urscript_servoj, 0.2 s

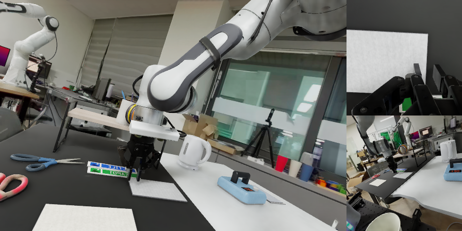R joints -1 37 21 -115 -28 144 46, 548 202 46, -2 -8 -100, 11 99 -8, 25. Camera 50 397 264, 88 -47 0, -44 -84 30
servoj([-0.0095, 0.6472, 0.3701, -1.9998, -0.4852, 2.5142, 0.8067])
rq_move(184)

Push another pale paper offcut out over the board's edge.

servoj([0.0054, 0.6791, 0.3501, -1.9886, -0.5041, 2.5537, 0.8171])
rq_move(183)
